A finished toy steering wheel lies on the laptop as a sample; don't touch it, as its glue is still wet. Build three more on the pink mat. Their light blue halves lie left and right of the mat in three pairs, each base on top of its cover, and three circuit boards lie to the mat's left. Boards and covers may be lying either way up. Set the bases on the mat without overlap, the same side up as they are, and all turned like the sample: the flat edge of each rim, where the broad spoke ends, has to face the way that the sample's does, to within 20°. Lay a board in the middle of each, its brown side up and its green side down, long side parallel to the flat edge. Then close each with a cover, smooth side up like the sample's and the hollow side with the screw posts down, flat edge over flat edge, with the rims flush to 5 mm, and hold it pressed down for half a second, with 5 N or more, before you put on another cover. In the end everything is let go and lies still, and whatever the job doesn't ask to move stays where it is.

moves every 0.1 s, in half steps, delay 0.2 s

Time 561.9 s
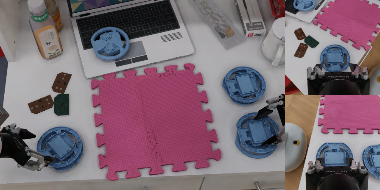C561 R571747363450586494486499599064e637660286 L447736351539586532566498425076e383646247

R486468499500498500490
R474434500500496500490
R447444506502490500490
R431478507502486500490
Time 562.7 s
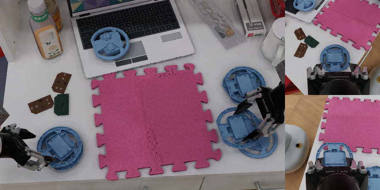C561 R557739362451586489477499597064e632660292 L447736351539586532566498425076e383646247

R434500503500488500490
R436500503500488498490
R438500501500488498490
R462500501500494500490e478486526
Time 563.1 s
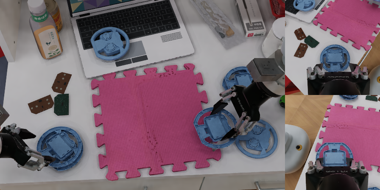C561 R543740363452586484468500595064e626659299 L447736351539586532566498425076e383646247

R472500502500496500490e484482523
R476500504500494498490
R468498503500494500490
R474500502500494500490
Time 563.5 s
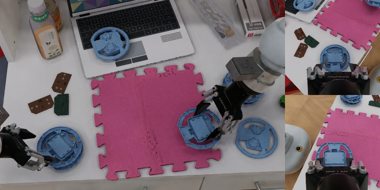C561 R535740362453586482464500593064e620658304 L447736351539586532566498425076e383646247

R484500503
R486500503e491480517
R486500501500496498490e493476517
R490500503
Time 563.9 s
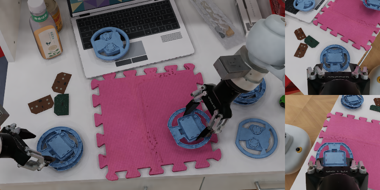C561 R529740362453586480461500592064e616658308 L447736351539586532566498425076e383646247

R486498503
R490500501500498500490
R494500502
Re500488506
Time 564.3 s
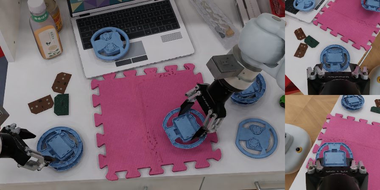C561 R527740363454586479459500591064e615656310 L447736351539586532566498425076e383646247

Re502488504
R504498502
R504498502
hold
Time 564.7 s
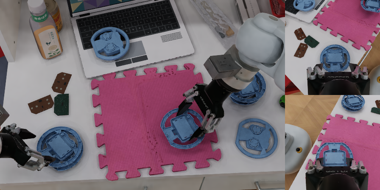C561 R526740362455586479458501591064e614655311 L447736351539586532566498425076e383646247

hold
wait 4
R500524500 L509516509498500502500
R500548500 L519532518496500502500
R502548496 L526538520
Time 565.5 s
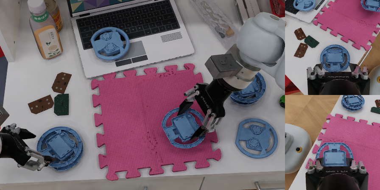C561 R526740363454586479458500591064e614655310 L447736351538587532567498425076e383647248

R502532496 L520538522496498500500
R500514500 L515530515e512502531
R500510498 L511522509e506492525
R498506498500500500514 L504516506
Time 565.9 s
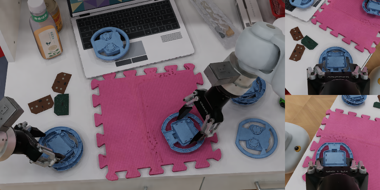C561 R527747363454586479458500591064e612657310 L452743355538587530567496426076e386651254

R498504498500500500506e500488506 L508516505
Re499484508 L510512505
R504502500 L508510503
R502490502 L504508500e499484512
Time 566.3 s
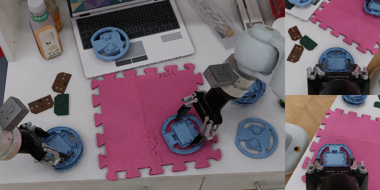C561 R526748363454586479458500591070e612656311 L453746357538588530567496426076e387650257

R502482498 L502506498e497478514
R513460511500502498500 L498500500500502500479
R522442522502504494500 L500500500500502500479
R518450522502504496500 L500500500500500500485
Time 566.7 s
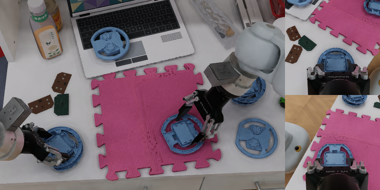C561 R527746363455587479458500591069e613655311 L454747357538587530567496426073e387648259

R530476528502504494500 L502500500500500500492
R549498538503508490500e503470510 L502500498500500500492e497480510
R549500540505508490500e503468510 L502500498500500500492e497476512
R549500540505508488500 L511476507500504502490
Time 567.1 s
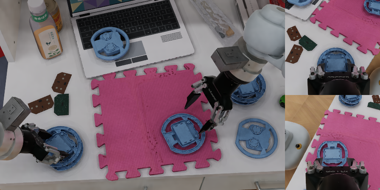C561 R533738368458589481461501592069e615650312 L454747357538587530567496426064e387647259

R549500540503508488500 L527450516
R545498538503508490500 L534440521502504498490
R537498533503506492500 L548468524502508498490
R538500531503506492500 L560494531502510498490e524486554
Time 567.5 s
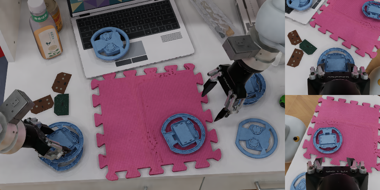C561 R543738376464592486466501594069e615646313 L456742358538588529566496425064e388644263

R541500535503506490500 L569500536502510498490e531484565
R526500522502504494500 L532502525
R522498522502504494505e495476510 L532502525502506502490
R532500527503506492505e493474511 L546502532502508502490
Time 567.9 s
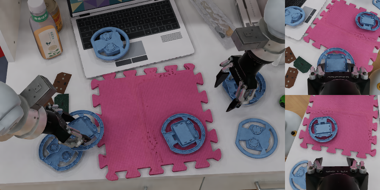C561 R550738382469594489470501595069e614644314 L468739364541587527561496421064e392643271

R539498535505506492500 L565498537502510500490e541482563
R524498522502504496500 L534500525e526472546
R522498522502504494500 L526502528502504502490
R528498526503504492500 L539504535502506502490
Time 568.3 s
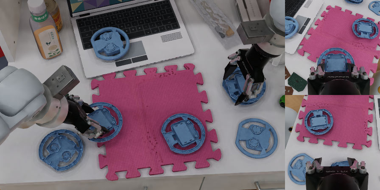C561 R557738387473596492473501596074e613641316 L480739370543587526556497417064e400643281

R534498529503506492500 L563498539502510502490
R522498520502504496500 L532498529502506502490e533472543
R521498518502504496500 L528500530502504502490e535468541
R524498522502504494500e489480511 L533502539502506504490
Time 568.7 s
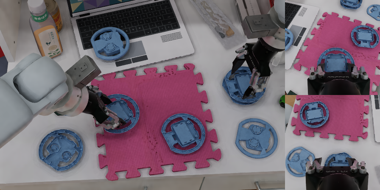C561 R561738391476597494476500597074e612640317 L490740375544587524551497414064e407643289

R526498524502504494500e487478511 L553498538502510502490
R520496520 L526498532504504502490
R515498515502502496500 L514498529504502502490
R513498515 L518498528502504502490e534472529
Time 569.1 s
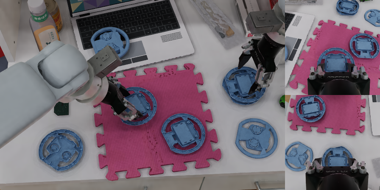C561 R566738394479598495478500598074e610638318 L500740380545587522547498411064e415640297

R513496515502502496500 L524498524e538468531
R513496513 L508496525504502504490
R511496511 L500498522
R509498509500502498500 L503496518502502502490
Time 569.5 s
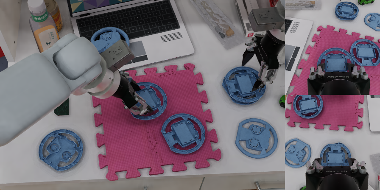C561 R568738396481598496479500598074e609638319 L506740383546586521544498410064e422639301

R507498509 L503496516
R505498508e496482506 L499496518504502502490e519470516
R507498509502502498500e498482506 L501496518e519466516
R513496511 L496494520
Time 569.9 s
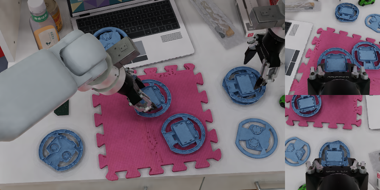C561 R569738397482598496480500598074e608638319 L508741385546586520543498410064e425638303

R506496506 L493494517
R504496504 L489494515
R504496504 L487494511
R504496504 L487494511
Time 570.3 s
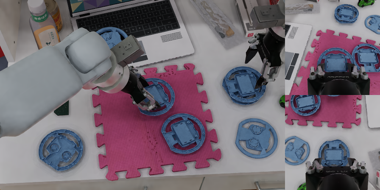C561 R570738398482598497480500598074e608636320 L510741386546586520542498409064e428636305

R504498504 L489494509
R502498504 L487494511
L491496507
L496498504
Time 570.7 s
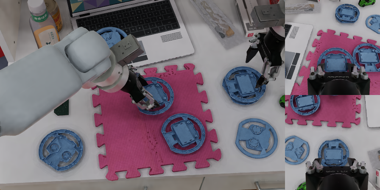C561 R571738398483598497481500598074e608636320 L509741387546587520542499409064e428636305

L498498504
hold
hold
hold
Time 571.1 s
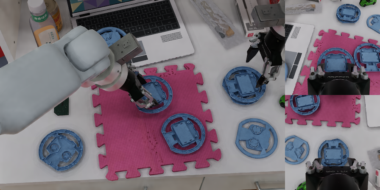C561 R571738398483598497481499598074e607636320 L509740388545587521542500409064e428635305

hold
R492526497 L500522500
R489552493 L498546498
R491552487 L496548494
R497534492 L496532496
R498520500 L500514502
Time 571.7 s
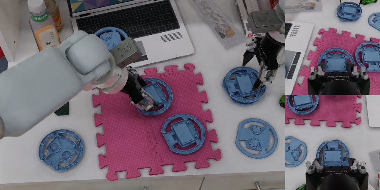C561 R569743398482598498481499598074e606638320 L509745388546586521542500409064e429637305

R496518498 L500510498
R498516496 L500508498500502500514
R498512498 L500506498500502500506e506490504
R500508498 L498506496e506488504
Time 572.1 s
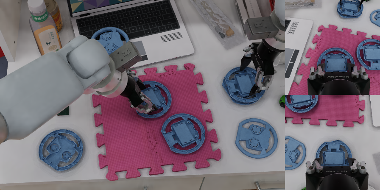C561 R568747398482598497481499598074e604641320 L509747388546586521542500409065e430639305

R500506498
R500504498500500500480 L500490500
R500504498500500500480 L500480498
R500502496500500500486 L480462498
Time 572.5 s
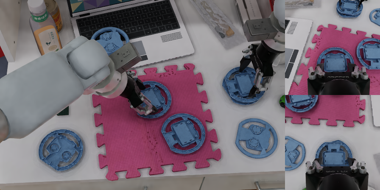C561 R568748398482598497481499598071e604641320 L509748388546587521542500409070e430637306

R500502496498500500491 L462448499
R500502496498500500491 L460454499
R493478493500500500491 L454478494
R485452491 L441498491498500500500
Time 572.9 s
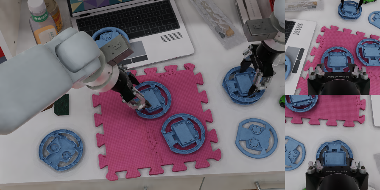C561 R568748398482598497481499598064e604641320 L503740388545586521542500409070e425633304

R479434492 L424504494
R484456497 L454502496
R467484485500494500490 L458500497
R448498470498494500490 L446500494
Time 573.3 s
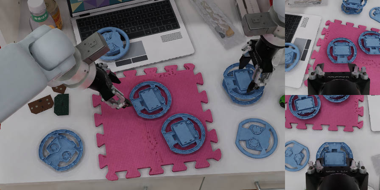C561 R566741396483598497481499598063e608637319 L492739387545587521543500409070e419630301

R432496467500492500490 L424502498
R430496466500492500490 L428502498
R432496467500492500490 L434500497500498500500
R432496467500492500490 L432500499
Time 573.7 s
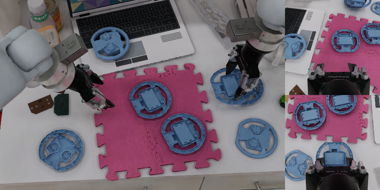C561 R556740390483598496478500597063e608636319 L480739386546586521542500409070e414629298

R434496467500492500490 L434500497500498500481
R432498467502492500490 L436500499500498500481
R434498467502492500490 L436500497500498500487
R433498465500492500490 L438500499
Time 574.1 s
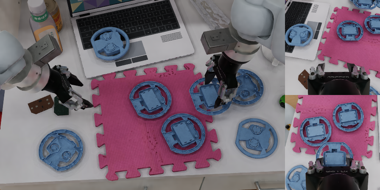C561 R542740383483598495473500596063e606636320 L467739386546586522543500410059e410628295

R432498467500494500490 L440502497
R433498465500494500490 L442502497
R433498465500492502490 L442502497
R431498464500492502490 L444504498e489512487
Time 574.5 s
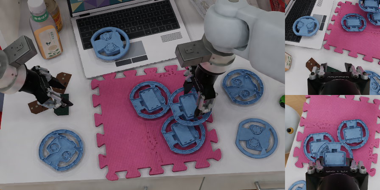C561 R529740377484599495469500595063e602636322 L456738386545586522543500410052e406628292

R433498465498494500490 L446504496e489516487
R431498462498492500490 L456508498
R433498465500492500490 L462512501
R438500467 L466518497
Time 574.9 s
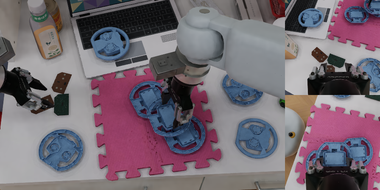C561 R516740370484598494464500593063e596637323 L445739385545587522544500410052e404630290

R460498479 L478512498
R467498483500496500490 L484510497
R467498485 L486510497
R467498485500496500490 L484512497
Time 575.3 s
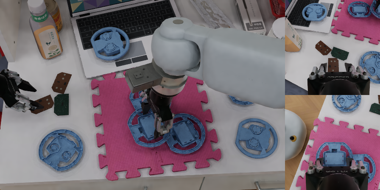C561 R506740364484598493461500592063e590638325 L439741385545586522544500410052e404632289

R475500488 L486510497
R481500490 L490508497
R485498493 L492508497498500500500
R484498495500498502490 L494506498
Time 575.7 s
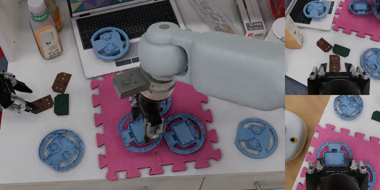C561 R500740361484598493459500591063e587638325 L436742385545586522544500410052e404633289

R484498495 L494506498
R485498493 L494506496
R485498493 L496506496
R490498495 L498504498
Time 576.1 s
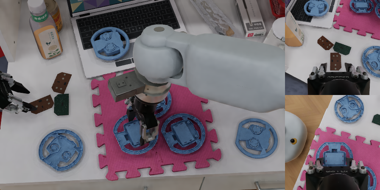C561 R498740359484598493459500591063e585639325 L434743385545587522544500410052e405634290

R494498498 L500504498
L502502496
L502502496
L502502496
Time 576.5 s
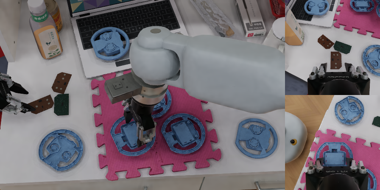C561 R496740359484598493459500591063e584639325 L433744385545587522544500410052e405634290

hold
hold
hold
hold
hold
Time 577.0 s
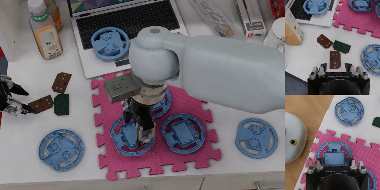C561 R496740358484598493459500591063e584639325 L433744385545587522544499410052e405634290

R502528502 L509514507
R502556502 L519532512500502500500
R504554496 L519534510
R504534496 L507524507
R502514502 L502516506
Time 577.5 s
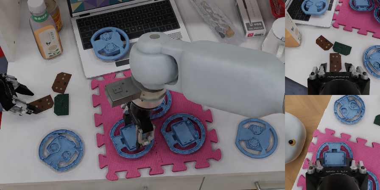C561 R496746359483598493459500591063e583642325 L437748386545587521543499410052e408636292

R502508500 L506516502
R502506500500498498514 L508512503
R502506498500498498506 L504510504
R504504498 L502506504
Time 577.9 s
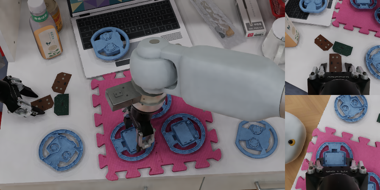C561 R496749359483598493459500591065e582644325 L438751387545587521543499410052e411639293

L500506500
R502490500 L500506498500500500477
R500480500 L500506498500500500477
R506454502496504504500 L498506498500500502483
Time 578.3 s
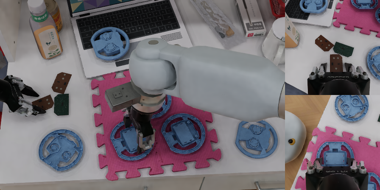C561 R496749359484598492458500591069e582643325 L438751387546586521543500410048e411640294

R510434503493508507500 L498506498500500502492
R511440507496508506500 L498506498500500502492
R512464501491512507500 L500476498498498500492
R516482499487516511500 L502446498
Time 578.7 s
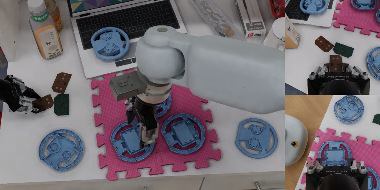C561 R498740359481598490461502592069e586640325 L438751388546586522543500410037e411639294

R526490504485518511500 L506424502502498500490
R516496501489510507500 L506452500e473474482
R520492504487514511500 L535480495500486500490
R526484500481522517500 L559488495498468498490
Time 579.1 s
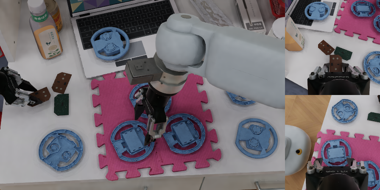C561 R501736359474595484470507595069e593641323 L438741388544587523545500411036e406633291

R541486509479528516500 L579488490498468496490
R538484507476528518500e550506482 L581490494500468498490
R536484505476528518500e548506480 L577496492500466498490
R541488509479526516500 L577500488500466498490
